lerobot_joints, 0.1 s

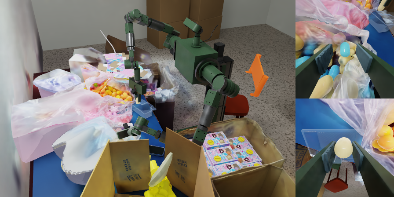R joints 26 95 -53 -100 120 34 57, 353 -160 109, 1 5 -100, 33 -94 -4, 32. L joints -124 -67 129 -92 -78 70 48, 550 153 107, 4 -79 -61, -100 -8 4, 49. Camera 874 1471 1286, -28 -78 -56, -94 34 0
{"right_j1.pos": 26.4, "right_j2.pos": 95.3, "right_j3.pos": -52.6, "right_j4.pos": -100.5, "right_j5.pos": 120.3, "right_j6.pos": 33.6, "right_j7.pos": 57.1, "right_grip.pos": 37, "left_j1.pos": -124.2, "left_j2.pos": -67.3, "left_j3.pos": 128.5, "left_j4.pos": -91.8, "left_j5.pos": -78.0, "left_j6.pos": 70.5, "left_j7.pos": 48.1, "left_grip.pos": 57}

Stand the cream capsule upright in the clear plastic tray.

{"right_j1.pos": 26.3, "right_j2.pos": 95.7, "right_j3.pos": -52.9, "right_j4.pos": -100.6, "right_j5.pos": 120.0, "right_j6.pos": 33.0, "right_j7.pos": 58.0, "right_grip.pos": 24, "left_j1.pos": -123.6, "left_j2.pos": -67.3, "left_j3.pos": 128.5, "left_j4.pos": -91.8, "left_j5.pos": -77.7, "left_j6.pos": 70.0, "left_j7.pos": 48.2, "left_grip.pos": 55}
